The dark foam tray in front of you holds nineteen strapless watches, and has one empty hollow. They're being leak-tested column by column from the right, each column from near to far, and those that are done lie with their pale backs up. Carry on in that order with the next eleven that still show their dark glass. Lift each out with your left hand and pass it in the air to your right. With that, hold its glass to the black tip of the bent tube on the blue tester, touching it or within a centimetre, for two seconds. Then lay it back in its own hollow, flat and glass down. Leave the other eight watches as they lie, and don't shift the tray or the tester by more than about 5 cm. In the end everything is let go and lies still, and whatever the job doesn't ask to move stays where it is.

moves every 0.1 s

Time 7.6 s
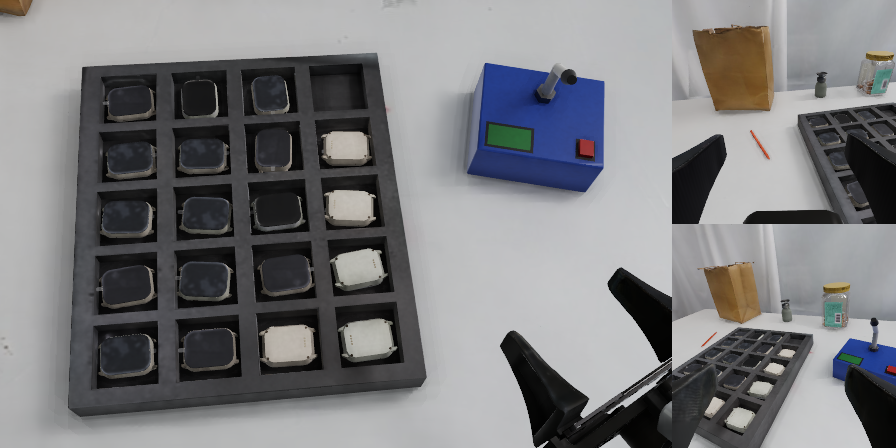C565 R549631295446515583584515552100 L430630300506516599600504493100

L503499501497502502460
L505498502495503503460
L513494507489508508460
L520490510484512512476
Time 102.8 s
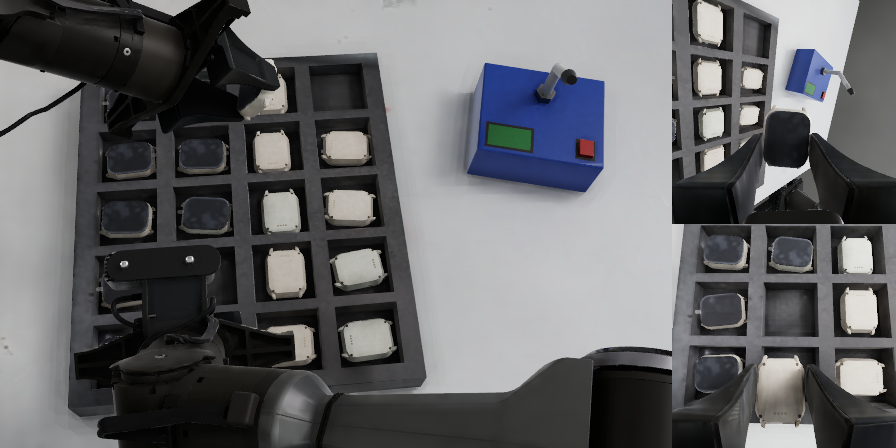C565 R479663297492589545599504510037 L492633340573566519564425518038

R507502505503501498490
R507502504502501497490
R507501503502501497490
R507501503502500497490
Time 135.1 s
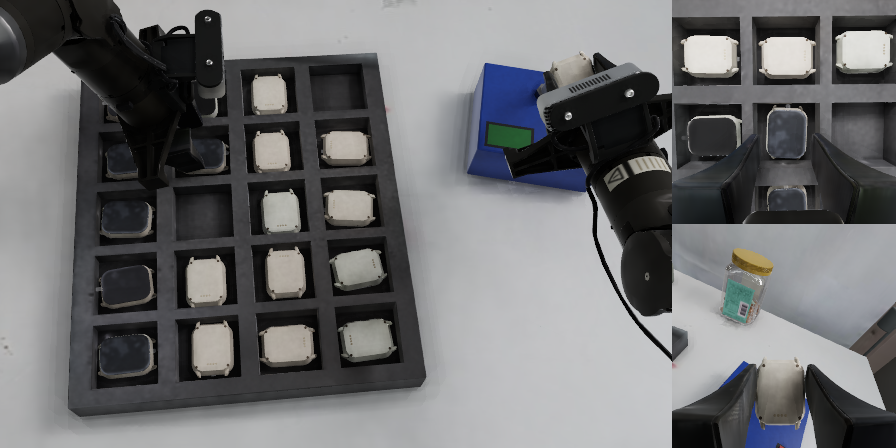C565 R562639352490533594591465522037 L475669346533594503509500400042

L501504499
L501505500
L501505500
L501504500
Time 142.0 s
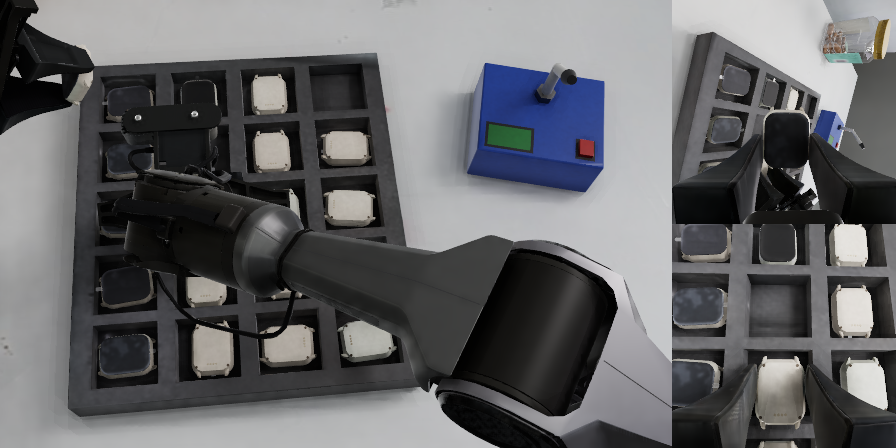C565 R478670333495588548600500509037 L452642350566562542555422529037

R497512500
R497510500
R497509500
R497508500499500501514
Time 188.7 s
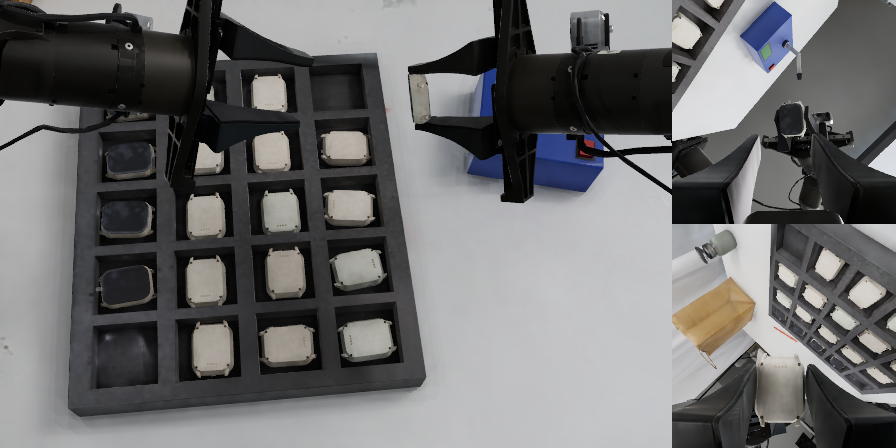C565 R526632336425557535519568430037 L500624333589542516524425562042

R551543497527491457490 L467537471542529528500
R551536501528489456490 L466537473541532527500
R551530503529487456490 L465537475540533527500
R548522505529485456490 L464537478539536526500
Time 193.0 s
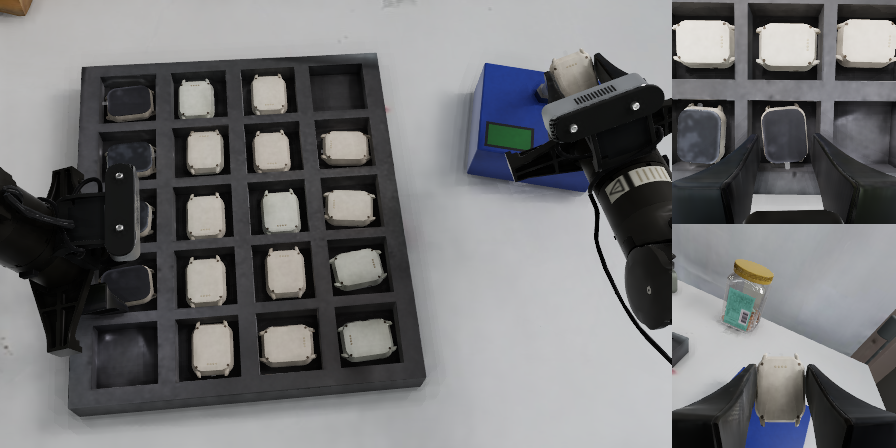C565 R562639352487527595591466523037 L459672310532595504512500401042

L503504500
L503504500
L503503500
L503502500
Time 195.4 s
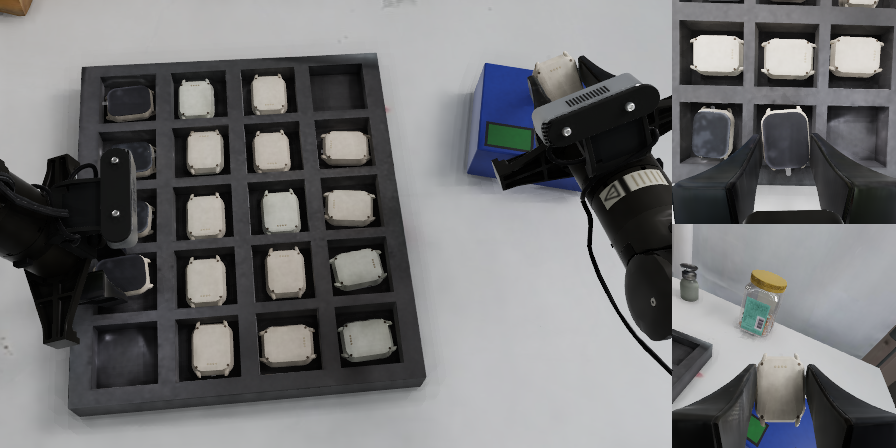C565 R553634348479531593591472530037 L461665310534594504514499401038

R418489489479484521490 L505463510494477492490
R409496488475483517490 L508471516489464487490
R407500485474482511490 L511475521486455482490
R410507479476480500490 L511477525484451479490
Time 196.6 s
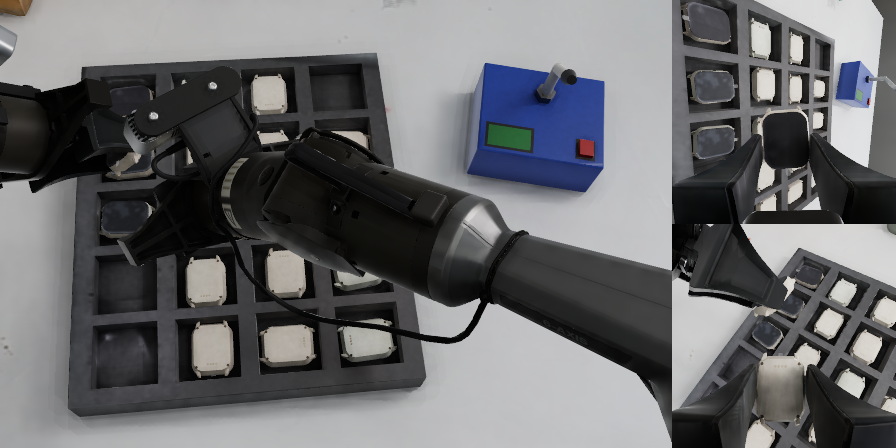C565 R475644319456581538579515560037 L463645336564569533570429513038

R458521452487524488490 L494484522491478485490
R466523452494531490490 L497489514496488492490
R472524453499535491490 L498492509499495496490
R486529462505534492490 L499493506
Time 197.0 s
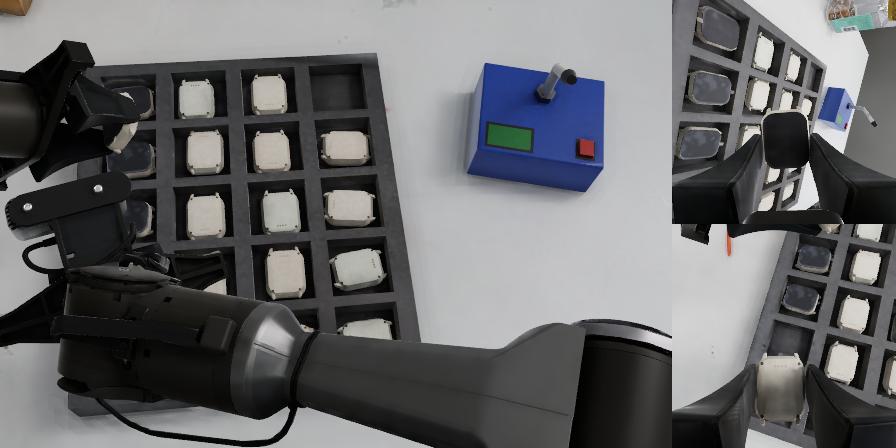C565 R462653302477587543594509532037 L462644339565566538560425527038

R499533472508532493490 L499493505
R507529487507521495490 L499493505
R508521497505512496490 L499494505
R507508501503505498490 L499495503
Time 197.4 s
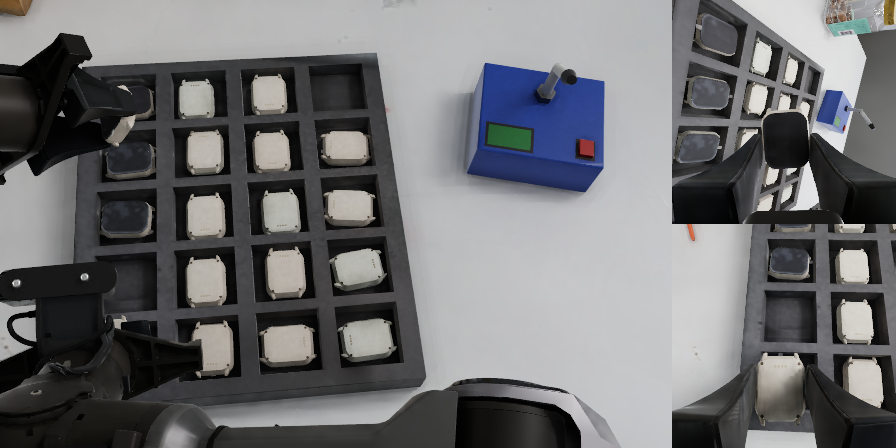C565 R461663297490585551599505512037 L462643340565565539560424526038

R506501501502503498490 L500497501
R505498500
R504497500
R505497499
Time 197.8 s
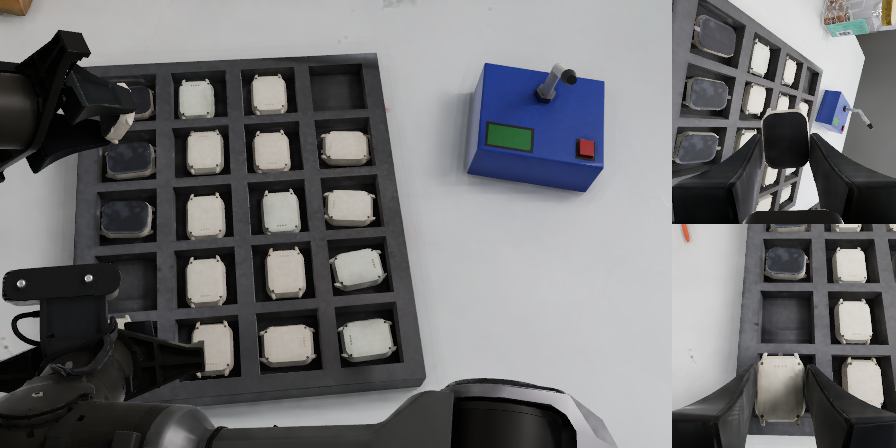C565 R461664297491585552599504511037 L462642340565565539560424526038

R504497499
R504498499
R504498500
R502498500
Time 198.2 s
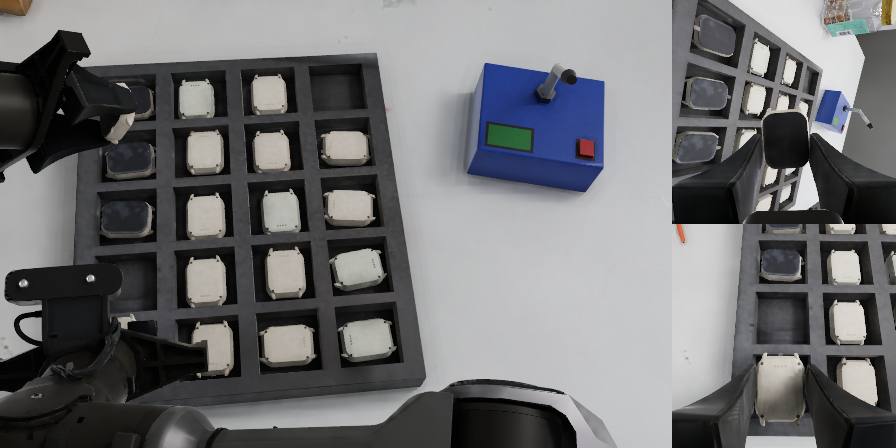C565 R462664297493585553599503510037 L462642340565565539560424526038

hold
hold
hold
R498504499
R496509497
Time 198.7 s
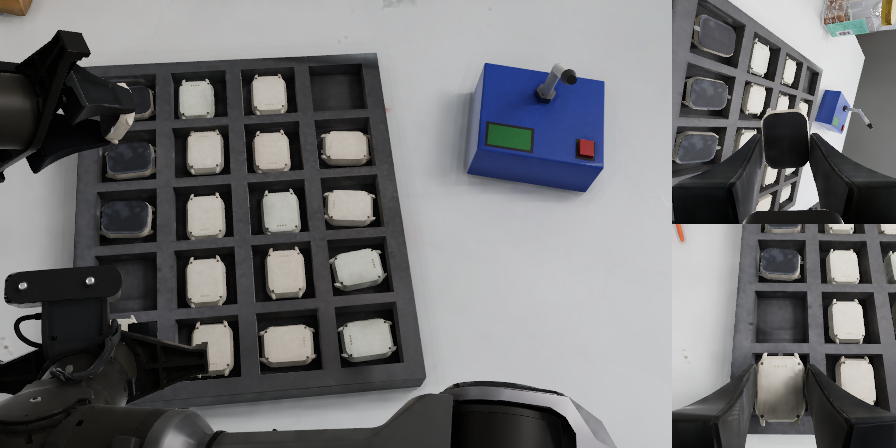C565 R462664297493585553600502510037 L462642340565565539560424526038

R497514497
R497519498
R497519499
R497519499
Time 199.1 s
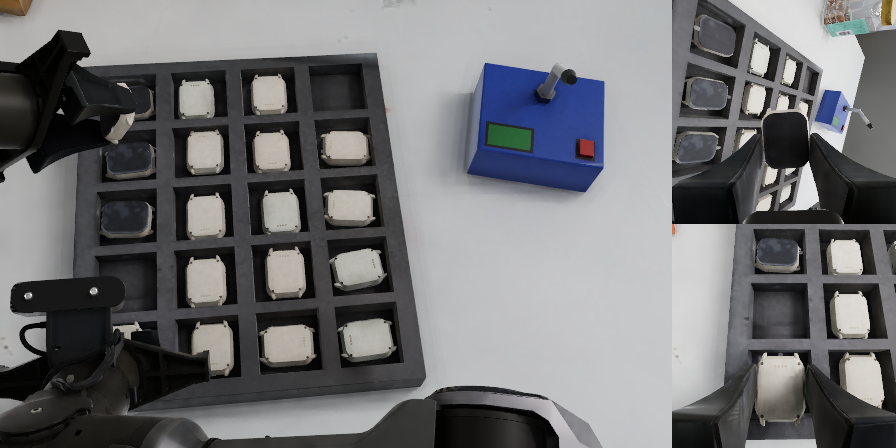C565 R463668296494584553600502509037 L462642340566565539560424526038

R497516499
R498514499
R498512499
R498511499
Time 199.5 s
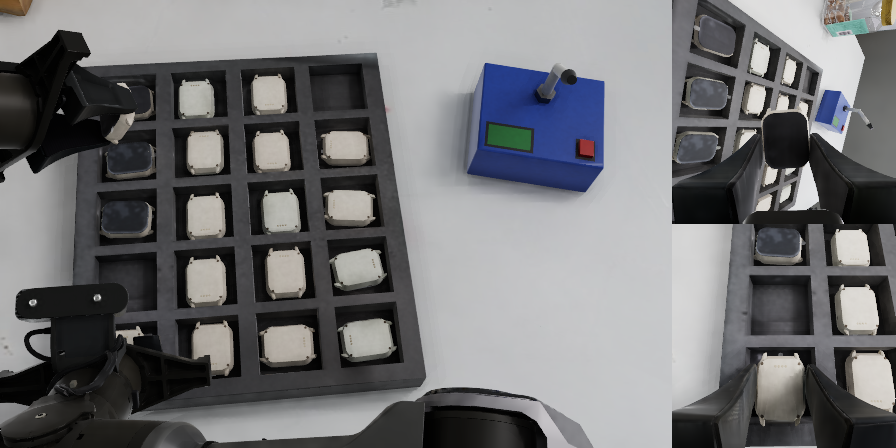C565 R462671296494584554600502509037 L462642340566565539560424526038

R498509499
R498508499
R498507499500499500514
R499506499500499500505
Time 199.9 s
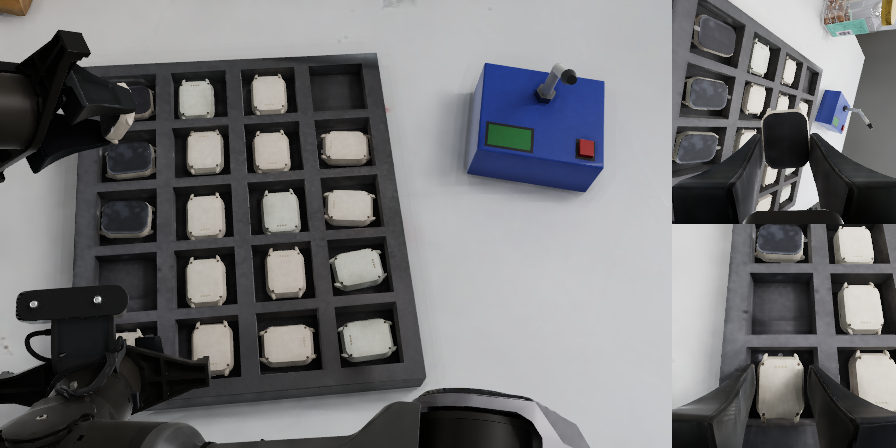C565 R462671296494584554600502509043 L462642340566565539560424526038

R499506499
R498506499
R499505499
R500504499
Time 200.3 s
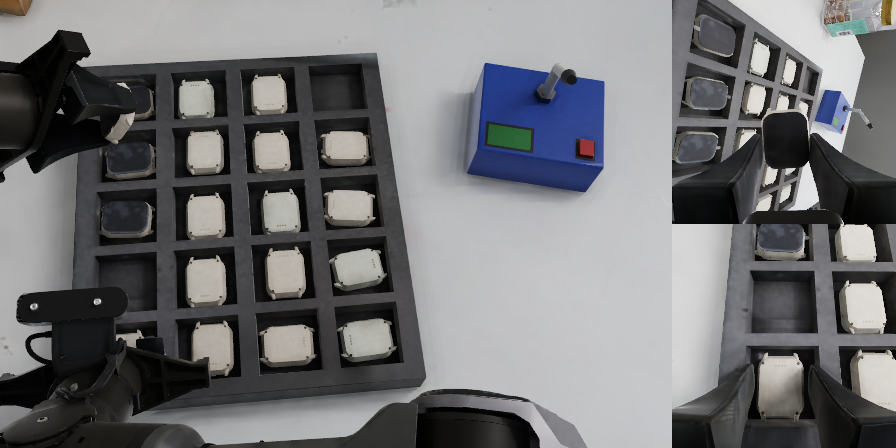C565 R462672296493584554600502509042 L462642340566565539560424526038

R500502499
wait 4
R500493500
R500484500
R500469500
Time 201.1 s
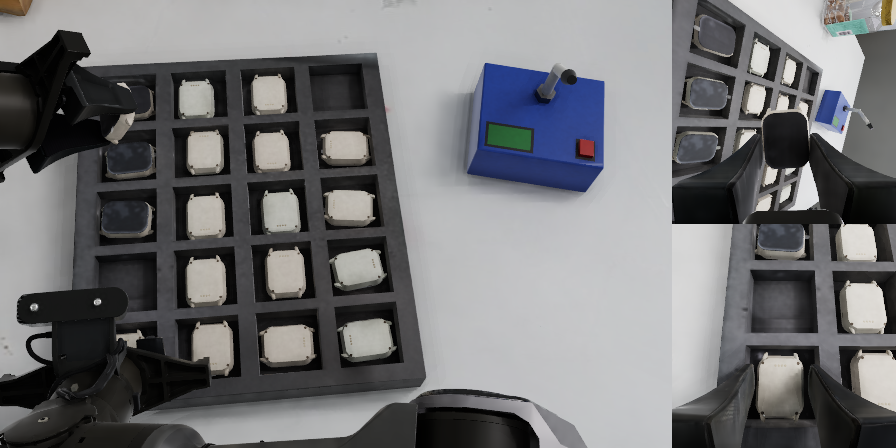C565 R462672296493584554599501510042 L462642340566565539560424526038

R499454500
R513451512492505502511
R528455524484509503511
R551469535475516505506
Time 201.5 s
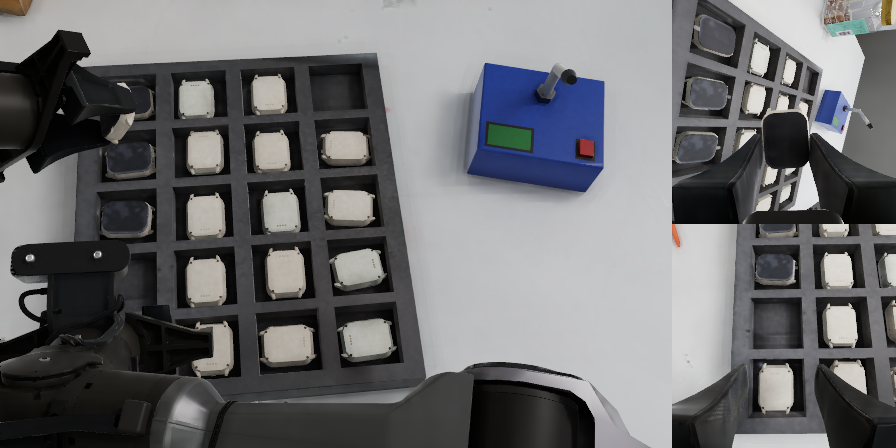C565 R465660300493589545600505505052 L462642340566565539560424526038

R566479539469521506500
R572483532465523510500
R571484524463523514500
R564478515465523521500 L507497501499498497490
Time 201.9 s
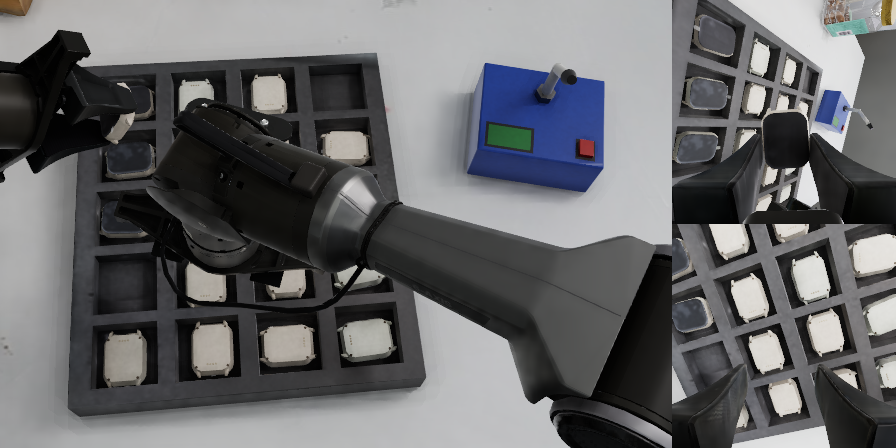C565 R489655313490599512596513474052 L462642340566565539559424526038

R557472510467524526500 L513495503497497494490
R548463508472525533500 L532487506492495487490
R540457510477526537500 L548482508488494482490
R534450515485527541500 L563476506481494476490
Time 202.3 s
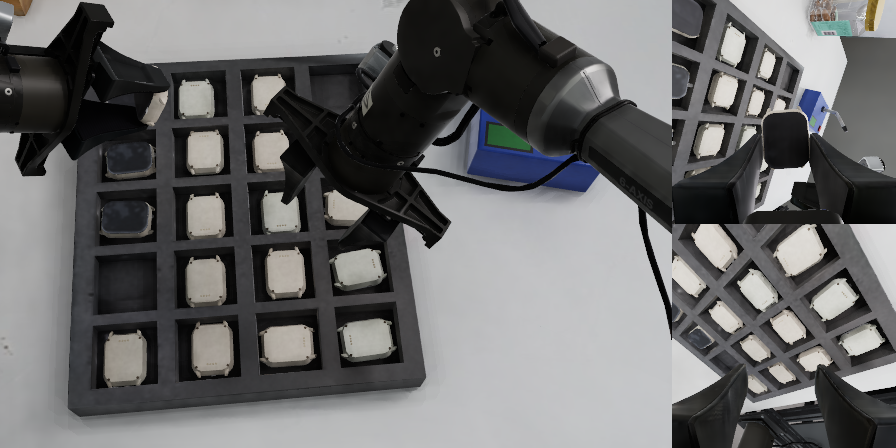C565 R506646318457590490574528439052 L472637343572558538546419536038

R531445521490529543500 L571473504477493473490
R531441529498531543500 L575470499474494471490
R533439537503533542500 L577469494472496471490
R527446541508532537500 L571471490472498474490
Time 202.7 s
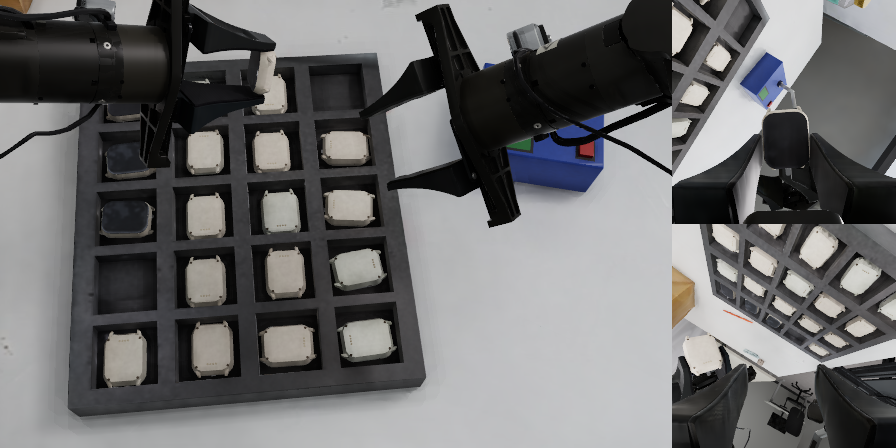C565 R517631327422562509529548417052 L496628344586542530516423561038

R520453543510530533500 L565474487473499477490
R503471533508519521500 L547481488479500483490
R490484522506510512500 L533487490485500488490
R489490510504503506500 L518493493492500494490
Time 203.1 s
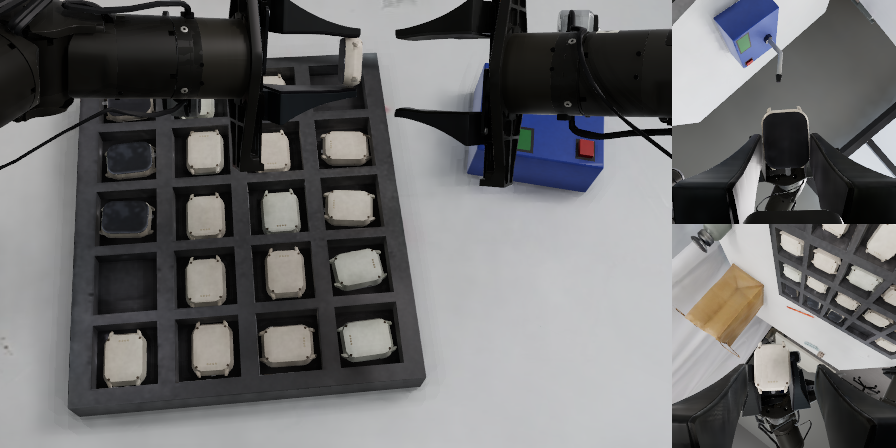C565 R519624338415544531499556417052 L511622341592531524501436577038

R492494504502501503500 L509497496496500497490
R496495502 L505500497
R498495501 L503501498
R498494501 L503501498
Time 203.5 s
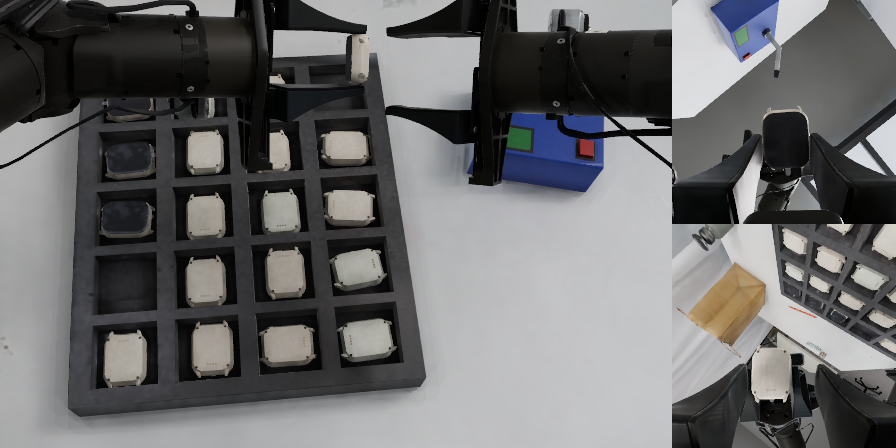C565 R518624338415543531499557418052 L512621341593529524500438578038

R498494501 L503502498
R499495501 L502502498
R499496500 L502501499
R499497500
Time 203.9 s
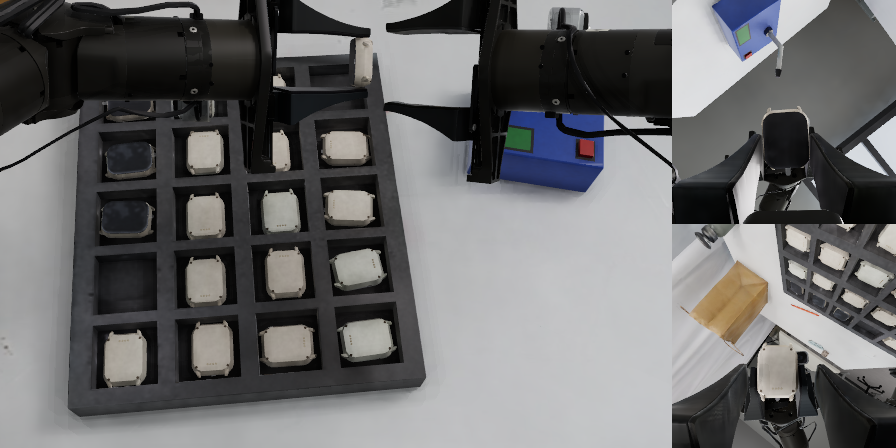C565 R517623338415542532497557418052 L513622340593529523500438579038

R499498499
R499498499
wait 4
R492503504
R485508509500499499500
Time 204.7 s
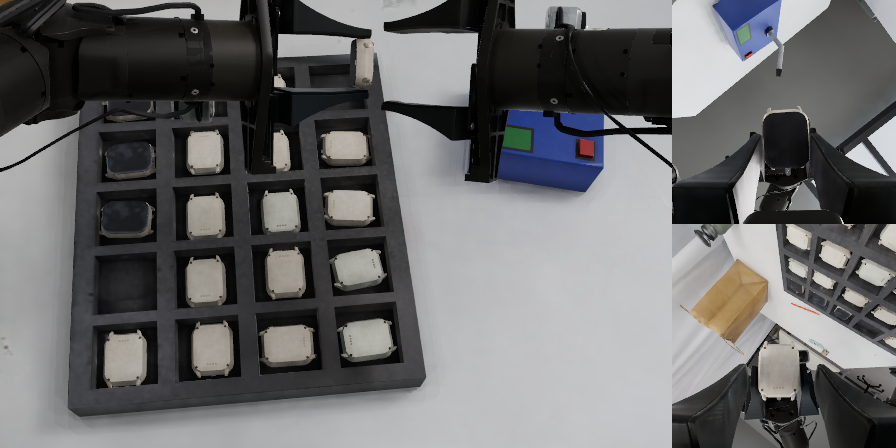C565 R516623338414541531498557418052 L513622340593529523500438579038

R484510510
R488510511
R494506509
R498503507
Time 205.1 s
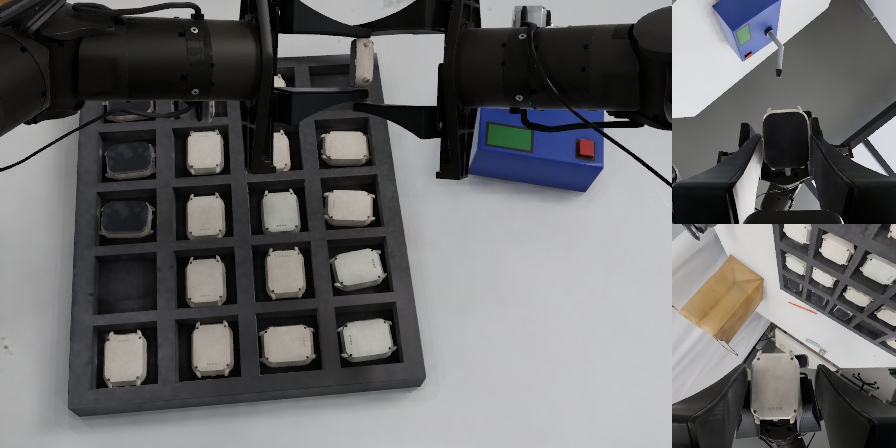C565 R511625340414542529500557418052 L513622340593529523500438579038

R501502506
R501502505
R502502505
R501502504
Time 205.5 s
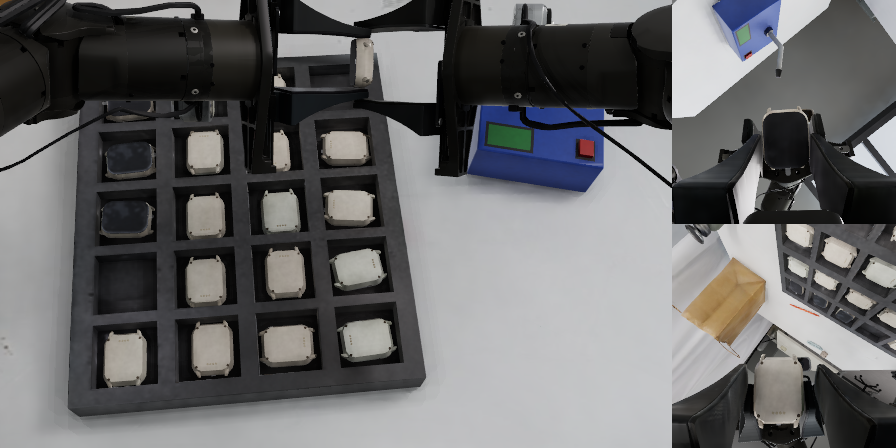C565 R511626341415542530499557418052 L513622340593529523500438579038

R501501502501500500495
R500501501500500500495
hold
hold
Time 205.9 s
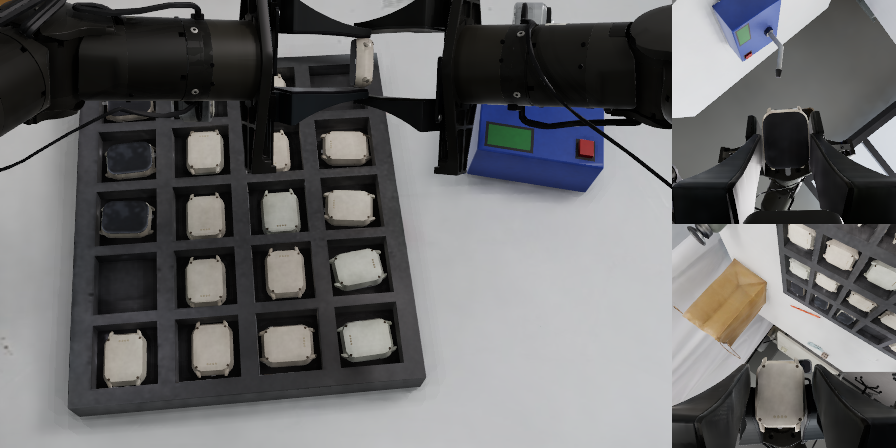C565 R511626341415542531499558418048 L513622340593529523500438579038

hold
hold
R500500500500500500480
R500500500500500500480
R500500500500500500490
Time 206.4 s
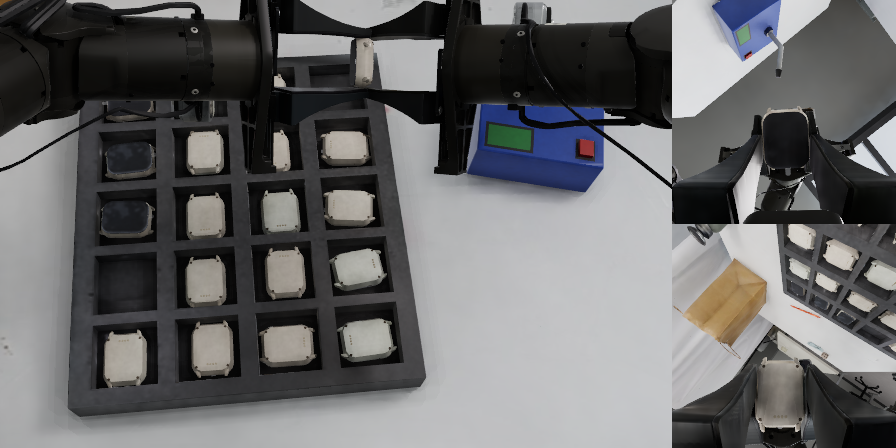C565 R511626341415542531499558418037 L513622340593529523500438579038

R500500500500500500492
R500500500500500500492
R500500500500500500492
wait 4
L499500500500501500514
L499500500500501500512
R506497497 L493498498500500500540
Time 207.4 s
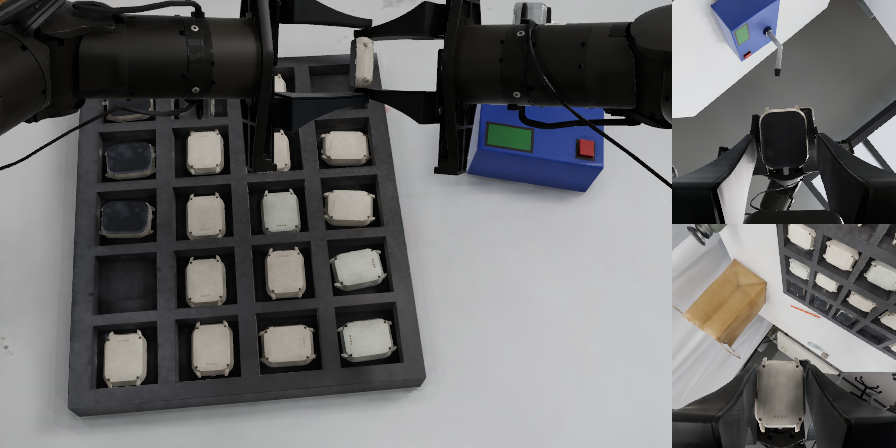C565 R512626341415542531499557418037 L513621340593529523500438578056

R512494495 L486497496500501500540
R525499491504499494490 L471494490502502502532
R535504485509497487490 L458491485504502505512
R542521484517494474490 L446493475514505514500
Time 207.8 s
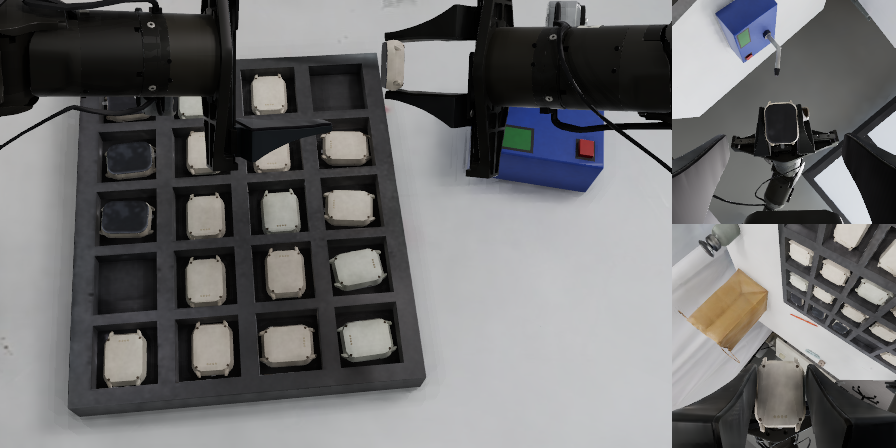C565 R519626340418547533503562421037 L504618338592531523503435576095

R544534485523492465490 L440496468522507523500
R546540491527490459490 L437502466529509531500
R549540497530489457490 L436507468531509536500
R549533500530487456490 L434511472531508539500
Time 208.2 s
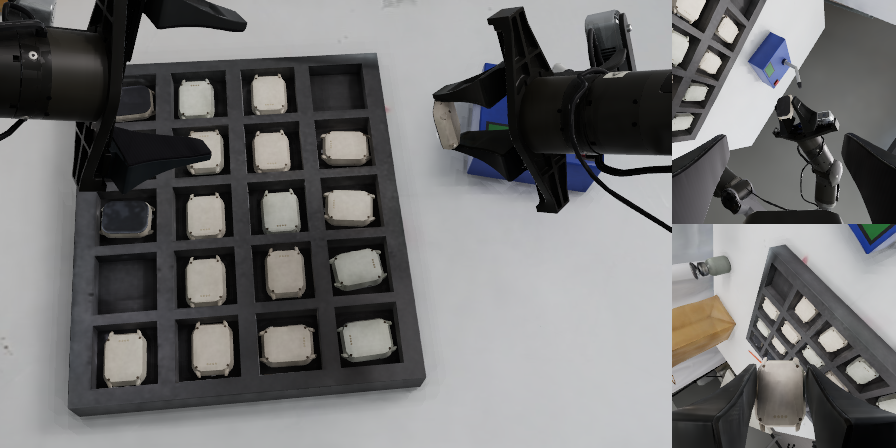C565 R534639337438567541540572443037 L484616329581551529532420550095

R549528502530485456490 L431513475530507540500
R546520504530483456490 L428512478528506542500
R543514505530482456490 L426510481527504543500
R539506508530482456490 L424506482524502543500
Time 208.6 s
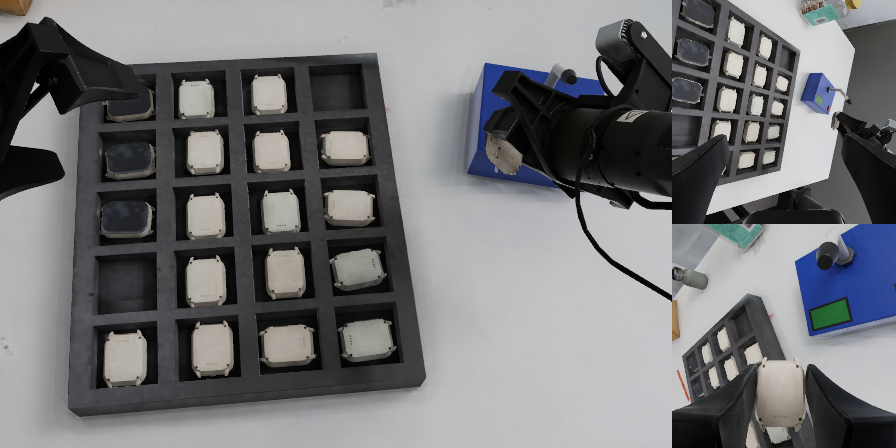C565 R549647338463575555579556475037 L462617321556570545570431521095

R537500510531482457490 L423503482523501544500
R538487514534493463490 L421498481520499544500
R540477517539502469490 L420495479519497544500
R530470516539497467490 L426492478515495541500
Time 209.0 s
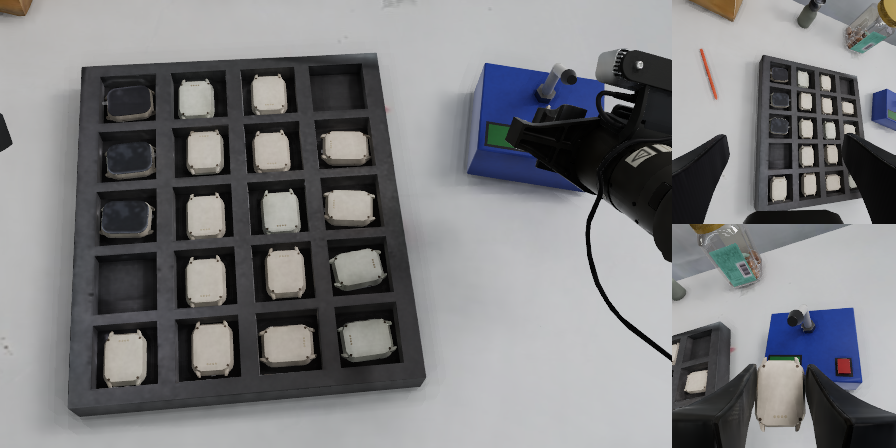C565 R561645343486562577597526496037 L438614315520576562594468509095

R519467513537489462490 L432491477512494538500
R504468510533482458490 L448492482508495528500
R493471509530479457490 L462495486505496520500
R490484512522482467490 L478499492503497512500
